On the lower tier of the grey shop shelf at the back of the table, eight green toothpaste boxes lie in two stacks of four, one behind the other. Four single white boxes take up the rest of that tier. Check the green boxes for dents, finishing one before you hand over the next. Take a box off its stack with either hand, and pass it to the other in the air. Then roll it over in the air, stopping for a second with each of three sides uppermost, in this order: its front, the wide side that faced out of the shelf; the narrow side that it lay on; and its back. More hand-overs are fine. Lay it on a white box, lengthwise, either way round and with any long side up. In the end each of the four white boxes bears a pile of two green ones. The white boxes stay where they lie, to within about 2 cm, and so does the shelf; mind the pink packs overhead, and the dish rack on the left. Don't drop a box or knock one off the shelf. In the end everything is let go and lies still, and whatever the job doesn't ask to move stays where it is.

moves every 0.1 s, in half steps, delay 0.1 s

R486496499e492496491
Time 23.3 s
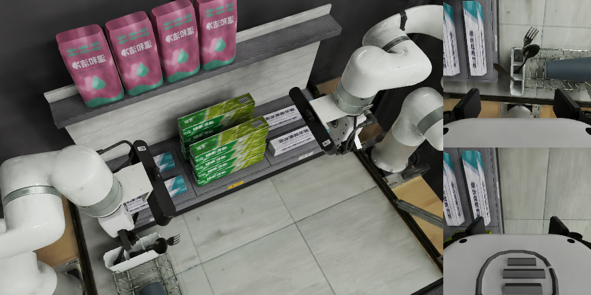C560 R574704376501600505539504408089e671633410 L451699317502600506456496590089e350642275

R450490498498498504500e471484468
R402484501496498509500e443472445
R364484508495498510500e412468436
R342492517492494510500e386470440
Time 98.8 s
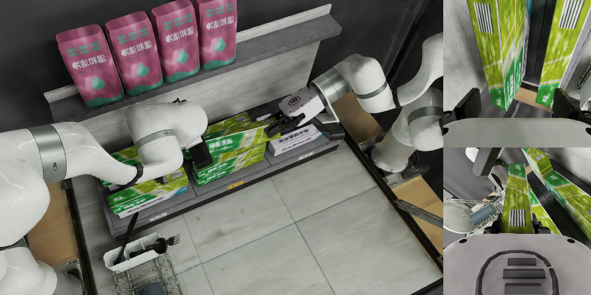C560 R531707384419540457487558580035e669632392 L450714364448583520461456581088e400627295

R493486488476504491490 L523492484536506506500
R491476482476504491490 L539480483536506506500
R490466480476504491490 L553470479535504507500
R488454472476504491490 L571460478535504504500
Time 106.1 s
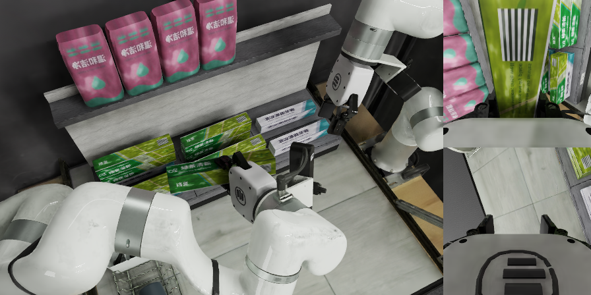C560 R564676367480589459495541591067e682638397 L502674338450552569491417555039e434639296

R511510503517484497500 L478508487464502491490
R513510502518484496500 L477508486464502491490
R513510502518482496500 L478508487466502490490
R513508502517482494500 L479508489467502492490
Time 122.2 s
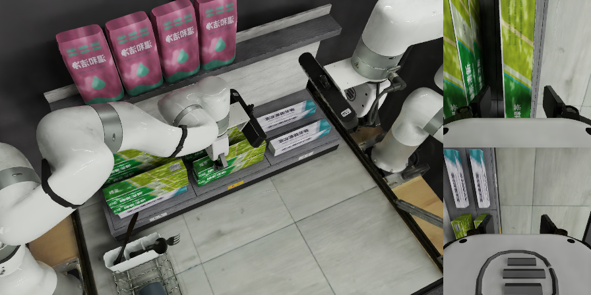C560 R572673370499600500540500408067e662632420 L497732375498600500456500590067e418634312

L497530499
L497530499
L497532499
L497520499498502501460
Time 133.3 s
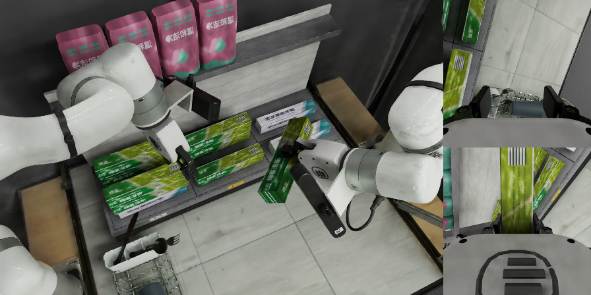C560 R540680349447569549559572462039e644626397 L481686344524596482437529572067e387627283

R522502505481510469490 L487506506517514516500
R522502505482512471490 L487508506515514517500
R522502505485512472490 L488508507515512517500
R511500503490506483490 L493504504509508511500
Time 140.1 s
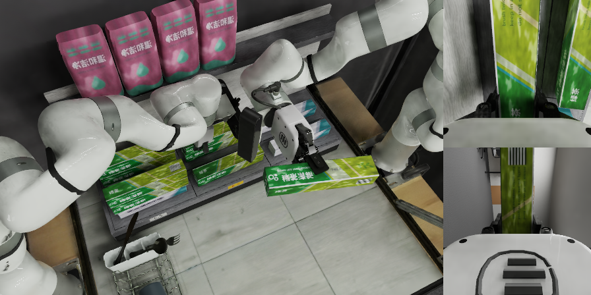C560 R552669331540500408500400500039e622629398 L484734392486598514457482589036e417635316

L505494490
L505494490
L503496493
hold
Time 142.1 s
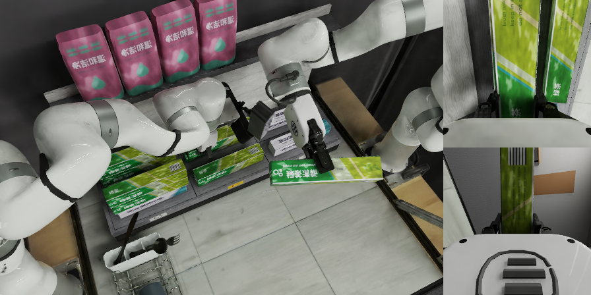C560 R556671335532532411498406466039e637627400 L486731387486598514457482589035e416633313

R504498500519504500490 L504498495
R505496501517504501490 L502498496
R504498502518504503490 L502496496
R504498502520504502490 L502496496
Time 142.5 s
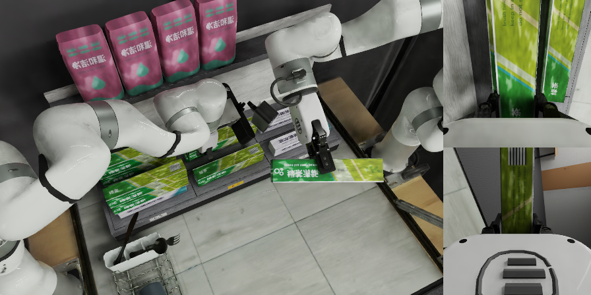C560 R556672335528546416496413451039e642626400 L487731386486598514457482588035e416633313

R505496501519504500490 L502498496
R504496500517504501490 L502498496
R503498501518504503490 L502498496
R504498502518504503490 L504498495
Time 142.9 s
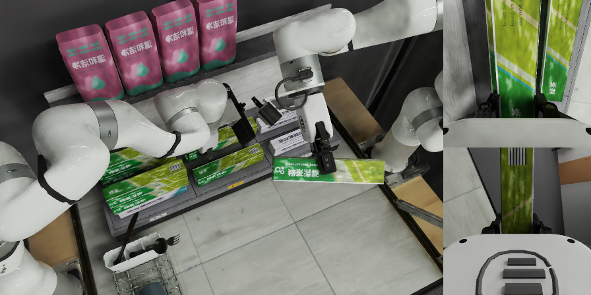C560 R557672336525558422494421439039e645626399 L487731385486598514457482589035e416633313

R504496502515504502490 L504496495
R503496501512502500490 L502496496
R502498499507502500490
hold
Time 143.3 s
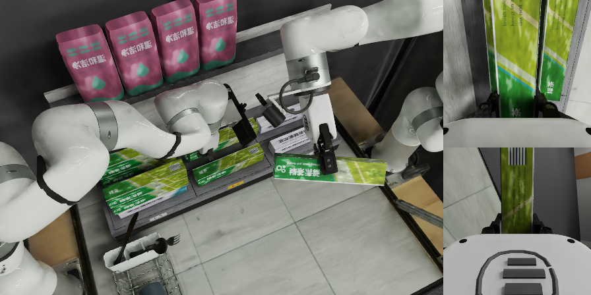C560 R558672336524564427493426433039e647626399 L487730385486598514457482589035e416633313

hold
hold
hold
R501504506503500501490e500500500
R503522520510500501490e504500502
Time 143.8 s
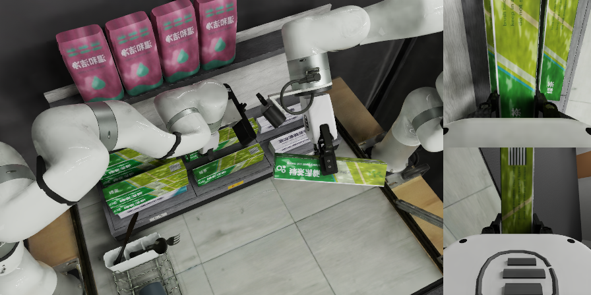C560 R558672337523565428493427432039e647627399 L487730384486598514457482589035e416633313

R504544537517498501490e507500503
R508564556523498503490e509500504
R510578574530498503490e513502506
R516586588537496503490e515502510
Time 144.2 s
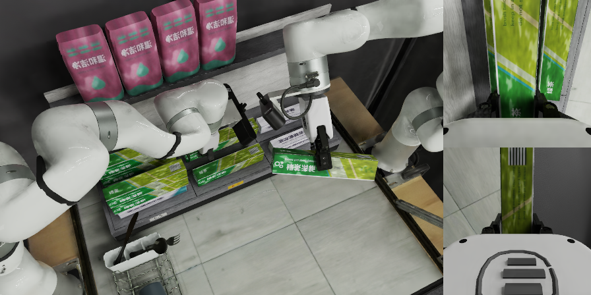C560 R559685349523578442496441419039e649627400 L487730384486598514457482589035e416633312

R519590601540492504490e516502511
R524590612540488504490e518502510
R524586621542488503490e518502510
R526578624544484504490e520504514
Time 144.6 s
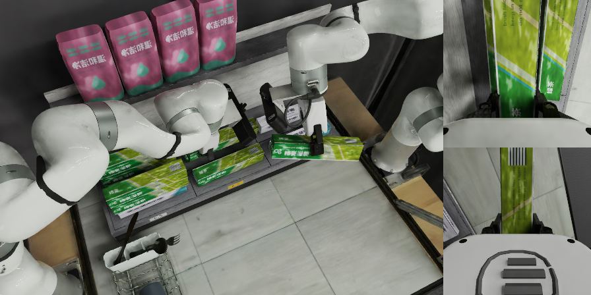C560 R563704373523593472505470405039e653627402 L487730384486598514457482589035e416633312

R527570622542480503490e520504514
R527560614539480502490e520504514
R524552609538480500490e520504514
R521542597533478501490e517504513
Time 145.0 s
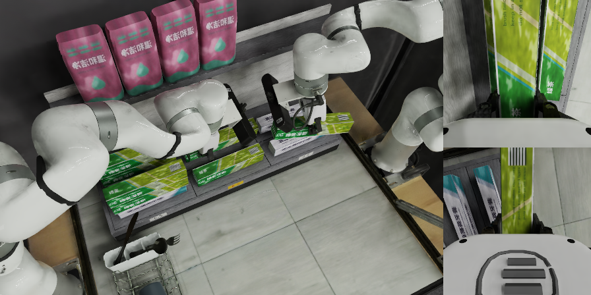C560 R568717399522597506521501402039e656628405 L487730384486598514457482589035e416633312

R519534585529478501490e516504511
R514526569523480500490e513504511
R509520553521482499490e508504509
R507514538514486501490e507502508
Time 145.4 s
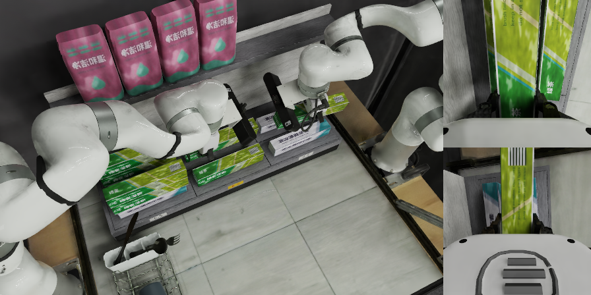C560 R570722414519595526535518408039e659629407 L487730384486598514457482589035e416633312

R505508520507492500490e506502506
R504504507e501500502
hold
hold
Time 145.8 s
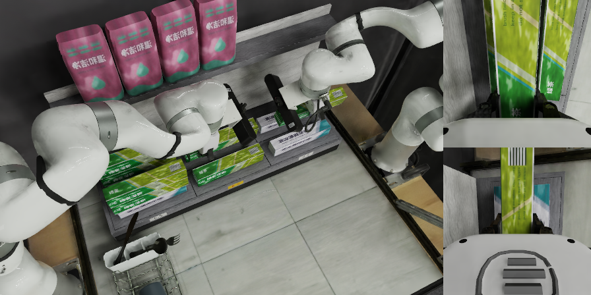C560 R571723418517593532539523411039e659629408 L487730384486598514457482589035e416633312

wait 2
R491506505
R483512510
R482514516
R480514517
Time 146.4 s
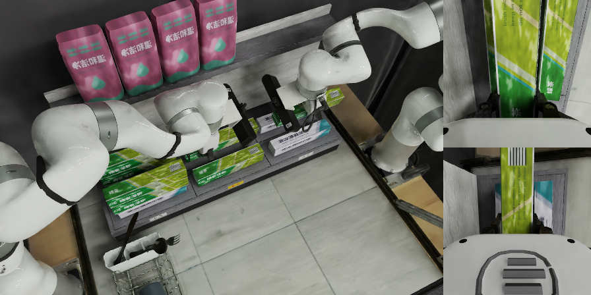C560 R568725419517593532539523411039e657628407 L487730384486598514457482589035e416633312

R482514516
R482516516
R481516514
R481514514
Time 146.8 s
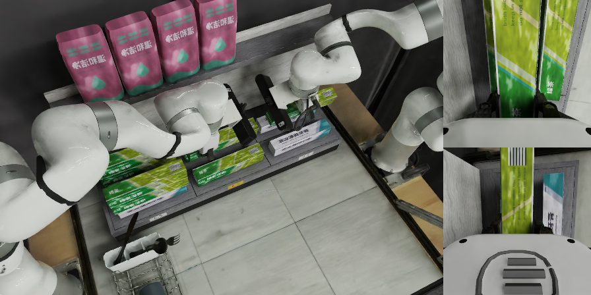C560 R564729422517593532539523411039e651627406 L487730384486598514457482589035e416633312

R480514517
R480514517
R482516516
R482516513
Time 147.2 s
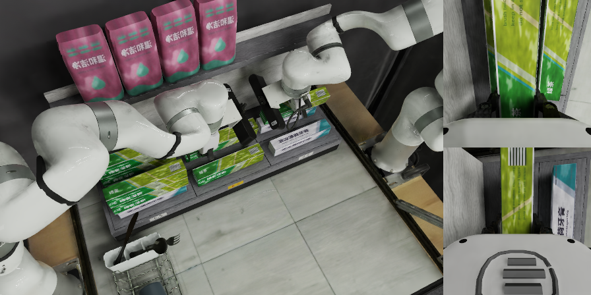C560 R560732425517593532539523411039e646627404 L487730384486598514457482589035e416633312

R488520512
R491524508
R497522507
R502518503
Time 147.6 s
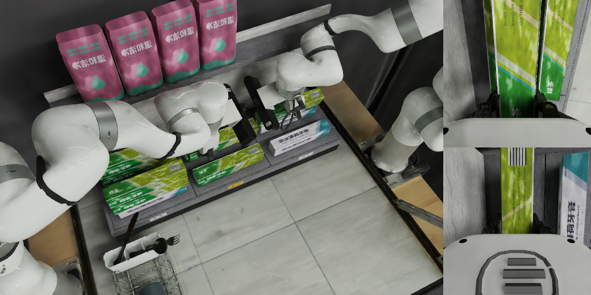C560 R557735426517593532539523411039e642627403 L487730384486598514457482589035e416633312

R501514502
R501512502
R503506501499502498535
R503502501499502498535
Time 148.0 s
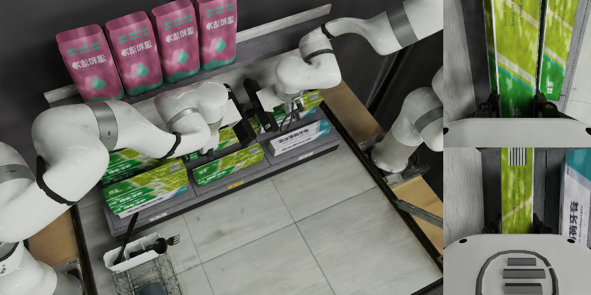C560 R558738426518593531539523411045e640627403 L487730384486598514457482589035e416633312

R499500503500500500527
R499502503502500499509
hold
hold
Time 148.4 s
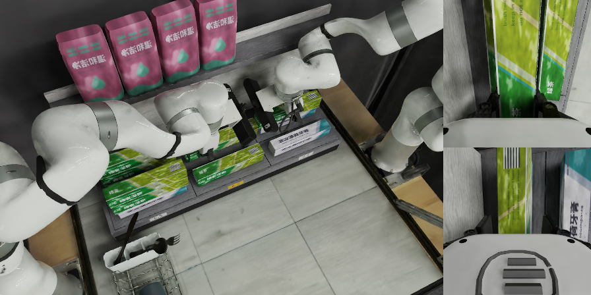C560 R558738427518593532539523411072e640627403 L487730384486598514457482589035e416633312

hold
hold
R501490497 L505496490
R501480495 L512492481
R499476494 L516492476
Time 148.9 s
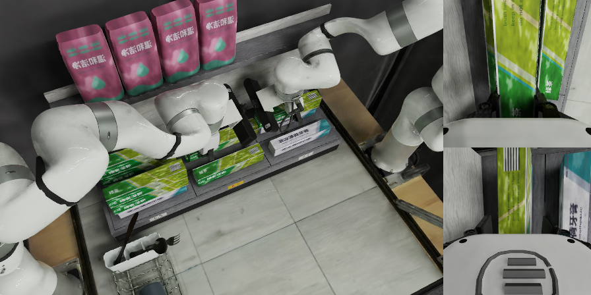C560 R558736427519593532539523411072e640627403 L488729382486598514457482588035e416633312

R499476494 L517492478
R500476493 L515490479
R500476493 L515490479
R502476492 L514490477493494492490
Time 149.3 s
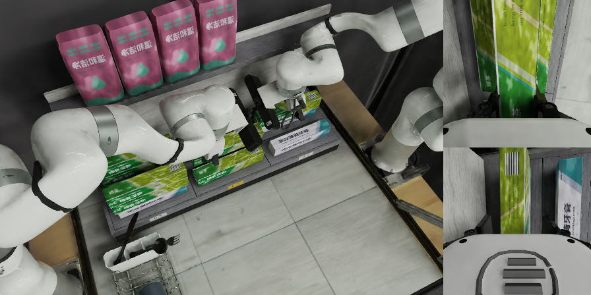C560 R558731425519593532539523411072e643627404 L491728378486598514457482588035e416632311

R501478490 L516488476486488485490
R506470471499498503517 L521476469480484479490
R511460453498498501517 L527468456478482476490
R511456442503496505512 L531460451481482476490
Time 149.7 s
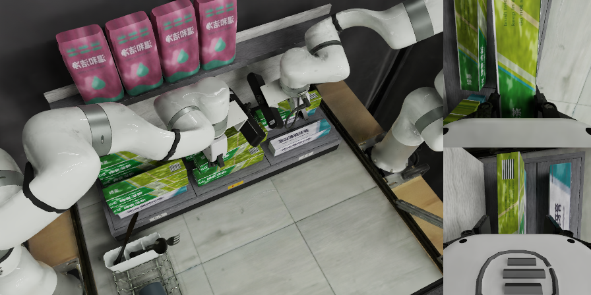C560 R560726421519593532539523411081e647627405 L496724371498600500447499585034e414631309

R509456438507496512500 L530458449479482477490
R503458432511492519500 L526456451478482476490
R494458433515488524500 L523456458478482476490
R482458436519484528500 L518456468478482476490
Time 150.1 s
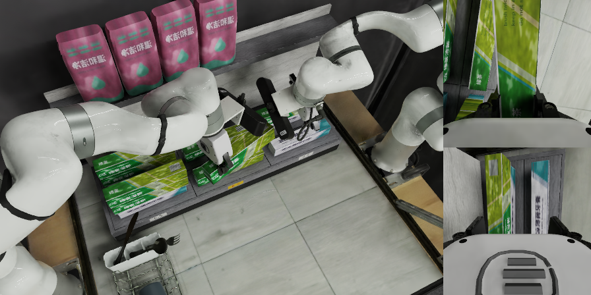C560 R561717408507592538538533414088e656628406 L503715360517597485438523575034e409629305

R471458440520486530500 L513458476478482476490
R468460440520486530500 L510458482479480477490
R466460441520486530500 L510458482479480477490
R465460439520484530500 L511458479478482476490
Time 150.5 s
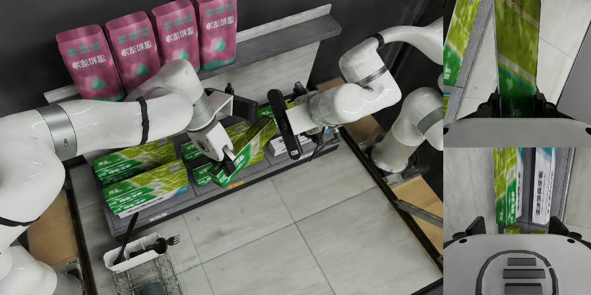C560 R554707395480583553536556425088e659629406 L507705353540587471435549557034e404628300

R465460439520484530500 L509458480478482476490
R467460438520486530500 L509458480479480477490
R465460439520486530500 L509460480479480477490
R465460439520486530500 L508460479478482476490
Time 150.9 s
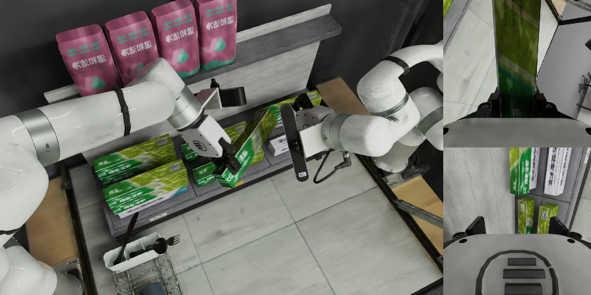C560 R546698383457566561527574439088e658628403 L511695348560572465439569538034e399627295

R468460440520486530500 L509460480478482476490
R469462437519486528500 L509460480478480479490
R468462435519486528500 L508460479478480479490
R467462438522486529500 L510460478479482477490
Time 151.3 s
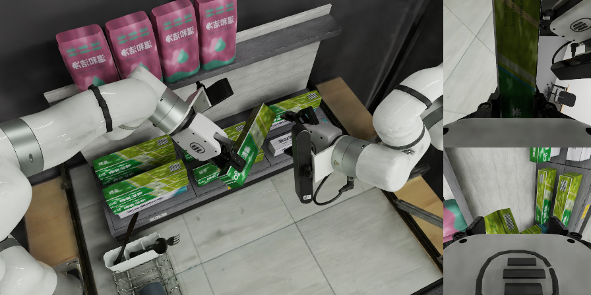C560 R539689371438544565513587453088e652627399 L514685344577553464449585516034e394626290

R467462438522486529500 L510460478478482476490
R468464435519486528485 L510460478478482476490
R467464438519488528485 L510462478479482477490
R467464438518488526488 L510462475479482477490
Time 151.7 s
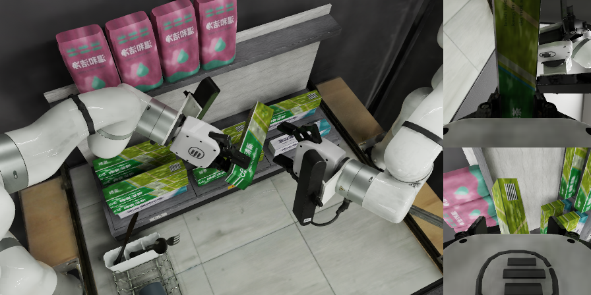C560 R531679359425517564495595468076e643627393 L517676340590532469465594495034e389627284

R468466435517488525500 L510462475477482477490
R479464454513490518500 L524460467480484479490
R488466472508494509500 L539458460485486483490
R494464490501498506500 L541464459493496492490
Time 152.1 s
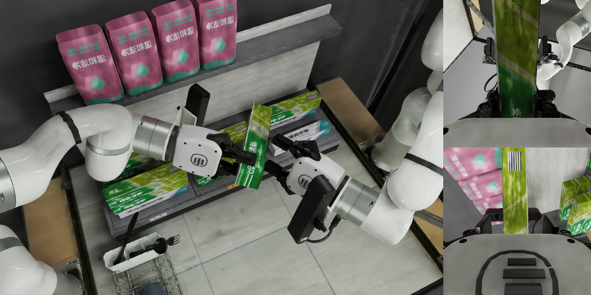C560 R527671350420500560484596477073e636627389 L522666334597512478483596477034e386627280

R499474494 L534474468
R502482499 L523482484
R500490500 L514490489
R500496500500500500460 L505496497
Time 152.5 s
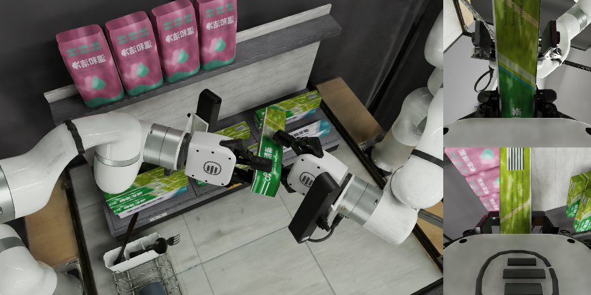C560 R527667349419500559483596477073e637627390 L527663330597512478483596477034e386627280

R500498500500500500460
R500498500500500500463
R500500500500500500482
R500500500500500500488
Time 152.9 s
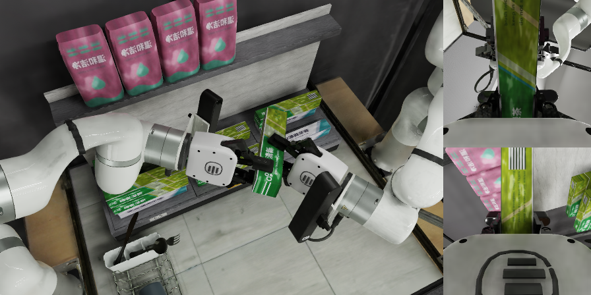C560 R527667349419500559483596477039e637627390 L527663329597512478482596477034e386627280

R500500500500500500488
R500500500500500500488
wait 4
L500500500500500500540
L500500500500500500540
L488500503500500500539
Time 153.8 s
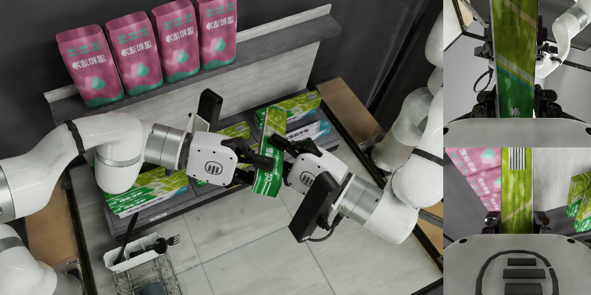C560 R527667349419500559483596477039e637627390 L527662329597512478483596477061e385628280

L475500506500500500520
L471500510500498500508
L471500510
L470500509
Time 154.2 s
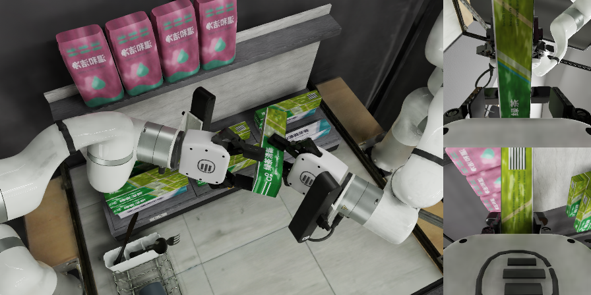C560 R527667349419500559483596477039e637627390 L522661330597512478483596477080e383628278

L470500509
L470500509
L473500509
R500500500507500496490 L476506510502502503493
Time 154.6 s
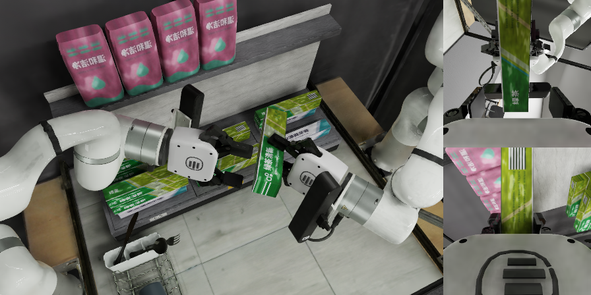C560 R527667349419500559483596477039e637627390 L517661332597512478483596477080e380629275

R500500500514500489490 L479512508505502504493
R500500500523500484490 L480512510509504506494
R500500500528500481490 L479512508513508511500
R499500498523500484490 L478508511516508511500
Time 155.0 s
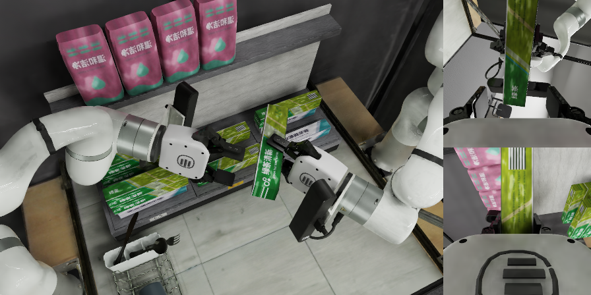C560 R527667349419500559493599490039e637627390 L513663332595518475478596483074e379630274

R498500501516500488490 L480508510517510513500
R498500501506500494490 L480508510517510513500
L481508511519508512500
L480510510519510512500
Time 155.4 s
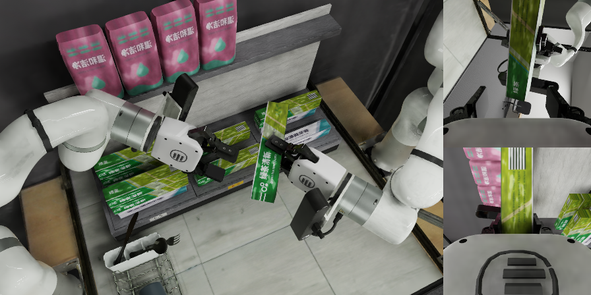C560 R526668349419500559500600500039e637627390 L508665334590532471467594501073e380629274

L482510509517510513500
L481510511517508513500
L482508509517510513500
L482508509517510513500
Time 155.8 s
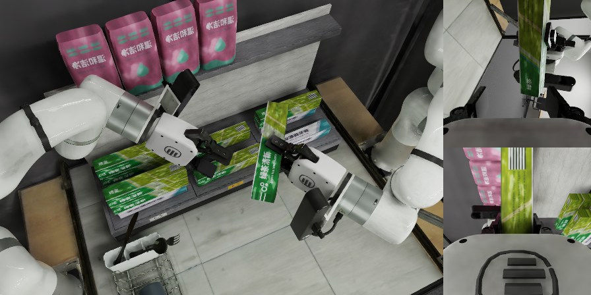C560 R526667349419500559500600500039e637627390 L504668335584545469458589516073e381629274

L480508510519510512500
L480510510519510512500
L482510509517510513500
L481510507516510511500
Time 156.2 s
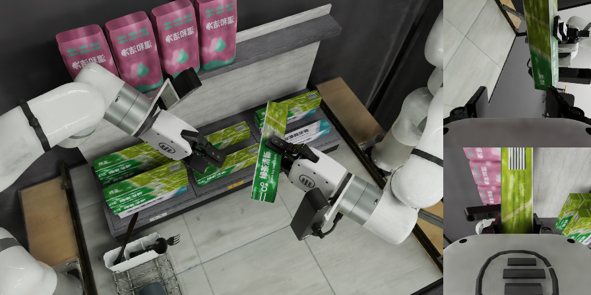C560 R526667349419500559500600500039e637627390 L500670337576557470452582532073e381629274

L481510507515508510500
L489506505510506508500
L497502502508504505500
R511506503497502490490 L493506504508504505494
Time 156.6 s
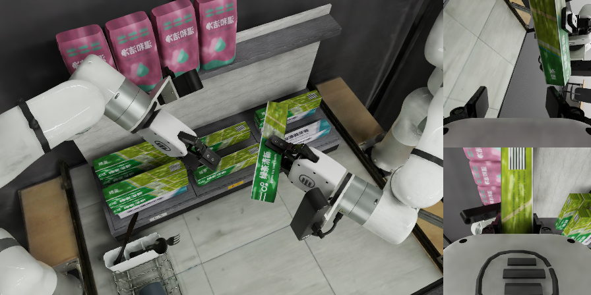C560 R526667349419500559500600500039e638627390 L497671338572563471449576541073e382629274

R521514504490506480490 L489510505506504506494
R524510504484510474490 L487510506510506508495
R523510503482510471490 L485512507513508511500
R521508504481510472490 L487510506516508511500
